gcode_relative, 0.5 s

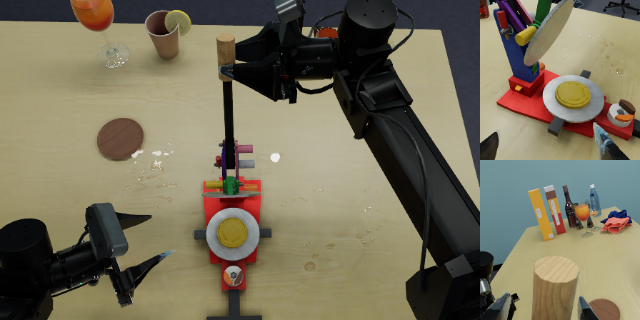R 509 2 314, -2 100 2, 94 3 -34, 44. L 316 128 113, 42 -85 -31, -89 -46 4, 68. Camera 158 -11 746, 42 0 -91, -1 -100 0

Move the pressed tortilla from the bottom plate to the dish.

T1 G91 G1 X-0.3 Y-29.1 Z-3.1 A0.0 B0.0 C0.0 S45.3
T2 G91 G1 X-6.0 Y-28.9 Z-9.4 A7.9 B12.4 C13.9 S68.9
